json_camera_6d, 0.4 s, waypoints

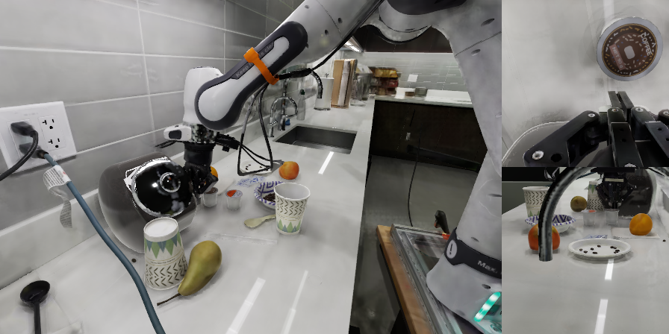R -154 93 682, -12 95 28, 84 24 -48, 6. Camera 401, 3 -92 -40
{"arm": {"position": [-0.154, 0.093, 0.682], "rotation": [0.526, -0.176, 0.832, 0.842, 0.243, -0.481], "gripper": 0.006}}

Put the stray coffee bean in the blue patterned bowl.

{"arm": {"position": [-0.118, 0.027, 0.668], "rotation": [0.604, -0.170, 0.779, 0.791, 0.253, -0.558], "gripper": 0.000}}
